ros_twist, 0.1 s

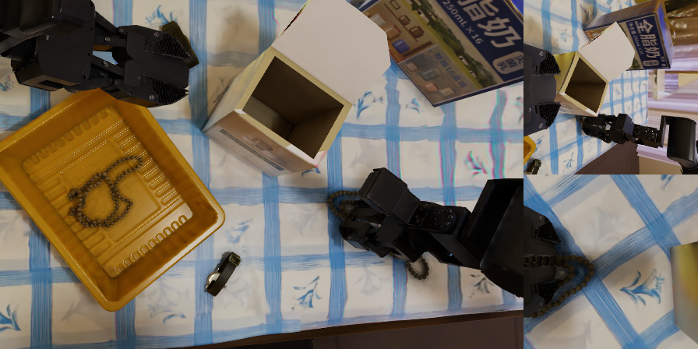R 276 -239 20, 9 14 -99, 81 -58 -1, 12. L 445 99 277, -7 -88 -46, -100 8 1, 0. Camera 300 191 852, 6 -31 -95, -2 -95 31

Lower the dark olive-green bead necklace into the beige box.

right_twist: {linear: {x: -0.010, y: -0.045, z: 0.221}, angular: {x: 0.06, y: -0.36, z: -0.83}}
right_gripper: {position: 0.000}
left_twist: {linear: {x: 0.000, y: 0.000, z: 0.000}, angular: {x: 0.00, y: 0.00, z: 0.00}}
left_gripper: {position: 0.000}
